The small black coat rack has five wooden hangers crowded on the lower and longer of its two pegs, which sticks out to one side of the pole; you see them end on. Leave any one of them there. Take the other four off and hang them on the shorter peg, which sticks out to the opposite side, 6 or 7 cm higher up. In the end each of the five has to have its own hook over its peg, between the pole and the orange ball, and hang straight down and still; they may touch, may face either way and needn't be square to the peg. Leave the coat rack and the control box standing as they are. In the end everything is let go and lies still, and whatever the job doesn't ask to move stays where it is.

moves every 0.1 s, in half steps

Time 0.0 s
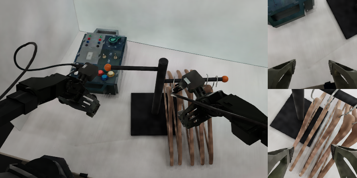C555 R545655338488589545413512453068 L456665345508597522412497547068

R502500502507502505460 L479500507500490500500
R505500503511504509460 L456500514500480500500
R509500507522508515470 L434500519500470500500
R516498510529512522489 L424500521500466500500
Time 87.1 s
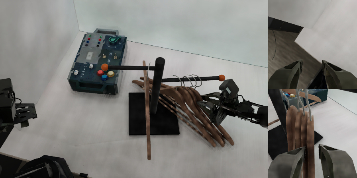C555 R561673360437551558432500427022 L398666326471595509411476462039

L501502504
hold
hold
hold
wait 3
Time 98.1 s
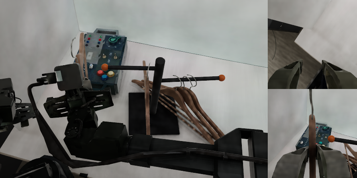C555 R463617340484538591402502482011 L398666327471595509410476462039

R496576515496496499490
R498576516496496499490
R498574516498496498490
R499568518500496498490
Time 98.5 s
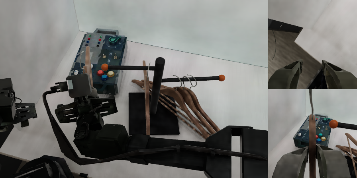C555 R465632343485543589402501483011 L398666327471595509410476462039

R499558518
R498546516502496498490
R495524509
R495518509504494499490
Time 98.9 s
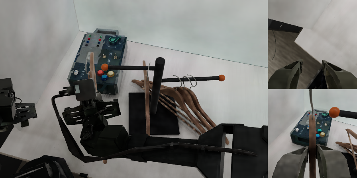C555 R467640345485544588401502483011 L398666327471595509410476462039

R493516509504494499490
R493518511504496499490
R495514511
R493512507504496499490
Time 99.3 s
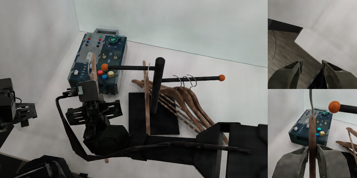C555 R467643346486545588401502483011 L398666327471595509410476462039

R493510505504494499490
R493512505504494499490
R495512507504496499490
R493506505504496499490
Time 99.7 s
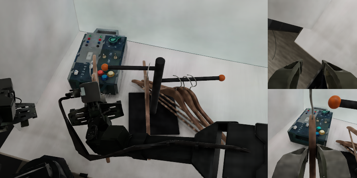C555 R468646347485545588402502483011 L398666327471595509410476462039

R490500503
R490498501504496499490
R488496500504496501490
R488494500504496501490
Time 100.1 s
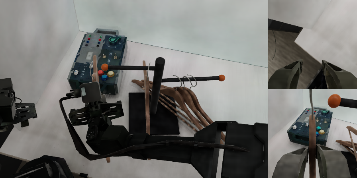C555 R468647348485544588402502483011 L398666327471595509410476462039

R490496499504496499490
R490496499
R492496499
R494496499
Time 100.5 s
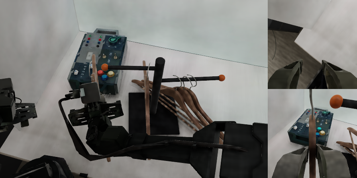C555 R468647348485544589402503482011 L398666327471595509410476462039

R496494499
R496496499
R496496501
R498496500
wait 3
R524500497498502500490
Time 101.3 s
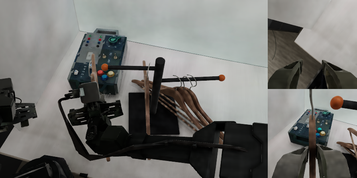C555 R468647348484543589402503481011 L398666327471595509410476462039

R550502495494504499490
R576500493492508499490
R588490496490510501490
R593496503490512499490
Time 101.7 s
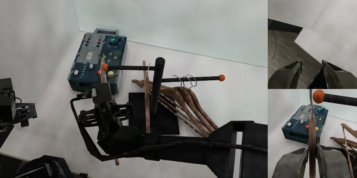C555 R478647346487548587401503484011 L398666327471595509410476462039

R594502505490512499490
R589514518494514499490
R581522527498514500490
R558518524500510500490
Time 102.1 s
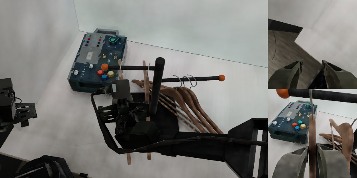C555 R489649349493551586400502491011 L398666327471595509410476462039

R551516521500508498490
R547514520500508500490
R547514520500508500490
R543514516500508500490
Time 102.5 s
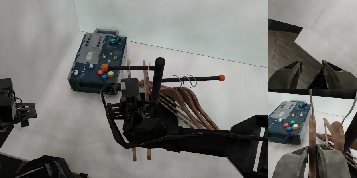C555 R497653353497550586400502496011 L398666327471595509410476462039

R532516512
R526516511
R521520509
R521524507
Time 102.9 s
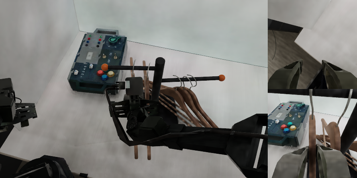C555 R499653355497550587400500497011 L398666327471595509410476462039

R521526507
R521528507497502494490
R521528505497504494490
R519522503497504496490
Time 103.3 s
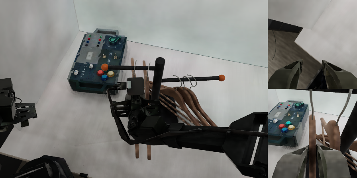C555 R499656356498550587400501497011 L398666327471595509410476462039

R516516500
R516514500
R516514500
R516514500
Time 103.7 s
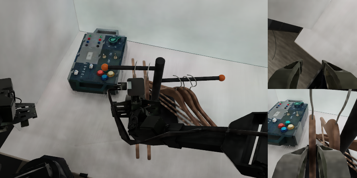C555 R500656356498550587400501497011 L398666327471595509410476462039

R514512500
R508508499
R504504499
hold
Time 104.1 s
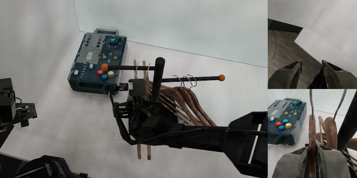C555 R501657356499551586400502498011 L398666327471595509410476462039

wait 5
R500500500500500500514
R500500500500500500511
R500500500500500500508
hold
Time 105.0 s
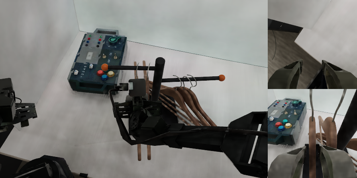C555 R502657356500550586400502498021 L398666327471595509410476462039

hold
hold
R499488480
R500476460
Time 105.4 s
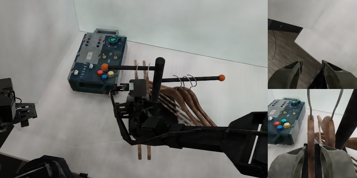C555 R503657355501551586400503500021 L398666327471595509410476462039

R510470442
R519464433
R543484448
R560496463
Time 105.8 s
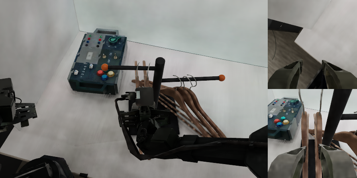C555 R507654346501551586400503499021 L398666327471595509410476462039

R567510476
R573512486
R576516491500496500500
R576516493500494500500
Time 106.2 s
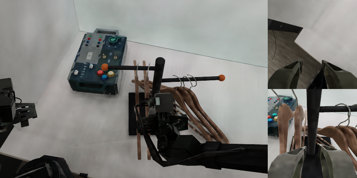C555 R521657343499551586400503498021 L398666327471595509410476462039

R574516496500492502500
R574516498500490502500
R575514502500488500500
R573514504500486498500
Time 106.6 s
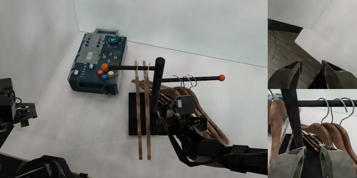C555 R534660343494551586400502492021 L398666327471595509410476462039

R565512503500484498500
R557512504500482498500
R543510504500482498500
R535510503498482498500
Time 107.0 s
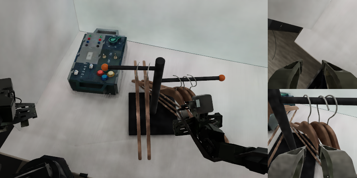C555 R544661345487551585401501484021 L398666327471595509410476462039

R527510502498482498500
R525510503499484496500
R523508503499484496500
R519508503499484496500
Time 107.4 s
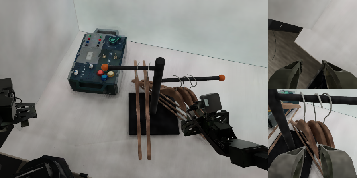C555 R548662346478551583403500474021 L398666327471595509410476462039

R521508505500484498500
R519510505500482498500
R521512505499480496500
R521514507499480496500
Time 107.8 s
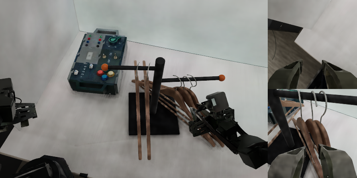C555 R551663346471551581406501466021 L398666327471595509410476462039

R522512511500476498500
R521508517500474500500
R525508521500468500500
R527510522500464500500
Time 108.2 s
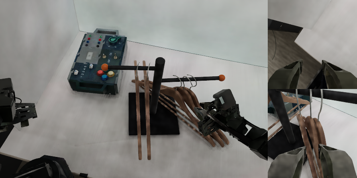C555 R555665348458552575413500451021 L398666327471595509410476462039

R529512522500462500500
R527510520502464500500
R523508519502470500500
R513510518500480500500
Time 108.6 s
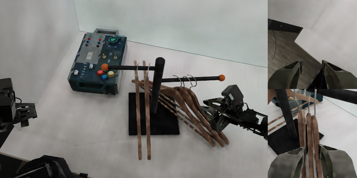C555 R560667351442552563426501432021 L398666327471595509410476462039

R503510520500486502500
R499510518500490502500
R501508520500492502500
R503508520500494502500
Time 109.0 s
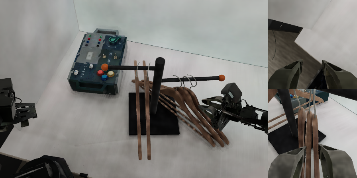C555 R560670353437552558432500427021 L398666327471595509410476462039

R501508520500494502500
R500504516
R502500512
R501498508
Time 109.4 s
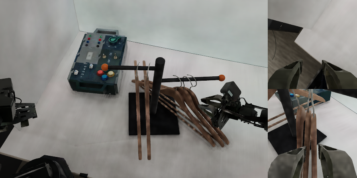C555 R560671355436552557434500425021 L398666327471595509410476462039

R501498508
R501498508
R501496508
R501496506
R501498504
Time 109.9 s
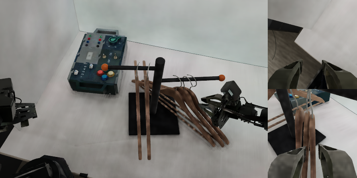C555 R560670355436551557433500425021 L398666327471595509410476462039

hold
hold
hold
R491506507
R486512514
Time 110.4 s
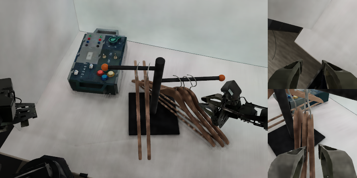C555 R560671356436551558432499426021 L398666327471595509410476462039

R482514517502502498500
R482510515
R485508510
R487508510
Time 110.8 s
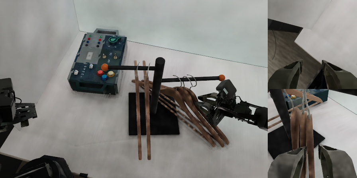C555 R558673359437551559431499427021 L398666327471595509410476462039

R487508510
R485508508
R485508506
R490504503
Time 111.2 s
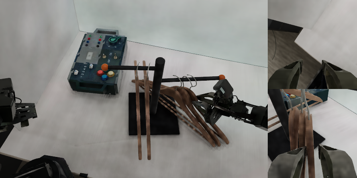C555 R556674360437551559431499427021 L398666327471595509410476462039

R492502501
R494502499
R496500499
R496500499
R496500499
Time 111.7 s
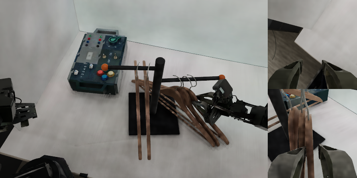C555 R556674360437551559431500427021 L398666327471595509410476462039

R494500499
hold
hold
hold
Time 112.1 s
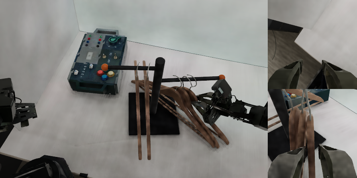C555 R555674360437551559432500427021 L398666327471595509410476462039

hold
hold
hold
R500498500500502500479
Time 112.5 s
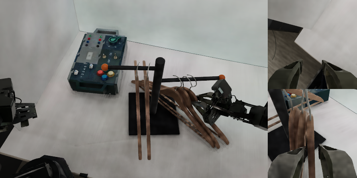C555 R555674360437551559432500427017 L398666327471595509410476462039

R500498500500500500479
R502498500500500502489
R502498500500502502489
R502498502500502502489
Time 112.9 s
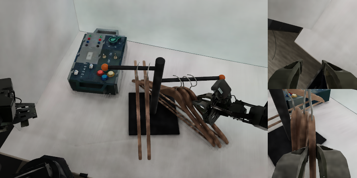C555 R555674360437551558433501426012 L398666327471595509410476462039

hold
hold
R508484497
R515470494
R530460484
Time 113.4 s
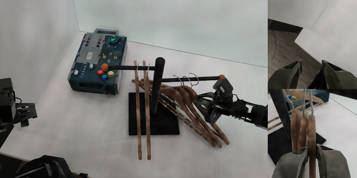C555 R556671360437551558432499427012 L398666327471595509410476462039

R543458474
R548462467
R547464463
R531478474
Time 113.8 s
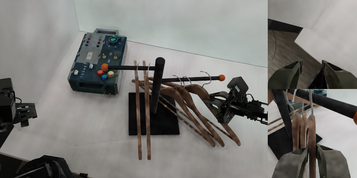C555 R564665356437550559432500427011 L398666327471595509410476462039

R514490484
R501498492
R499500494
R499502494
R499500496
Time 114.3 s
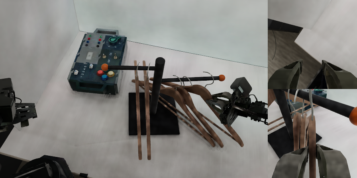C555 R565664354437551559432500427011 L398666327471595509410476462039

hold
hold
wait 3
R526500496500510500490
R550498493500518500490
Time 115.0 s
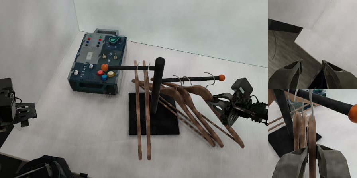C555 R567664354438551560430500429011 L398666327471595509410476462039

R574496492500528500490
R579498489500530500490
R581498489500532500490
R583498488500532498490
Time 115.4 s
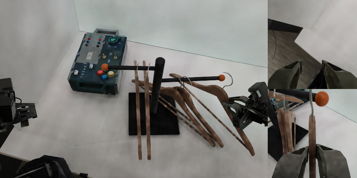C555 R581663352450551571418500443011 L398666327471595509410476462039

R577496489500534500490
R571494488502536500490
R549488487504540501490
R533482487506542501490
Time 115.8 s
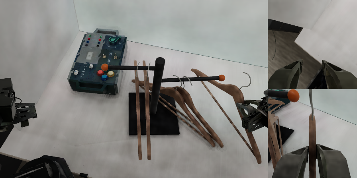C555 R591662350465550580408500460011 L398666327471595509410476462039

R516480488508544503490
R511480488508546503490
R500480488508544501490
R496480488508542501490
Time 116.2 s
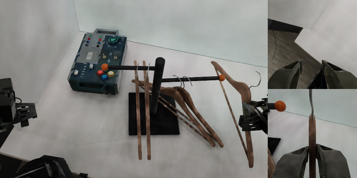C555 R595657347490545589401501488011 L398666327471595509410476462039

R497480490508540501490
R496484488506538503490
R497486490505532503490
R495486493504528501490
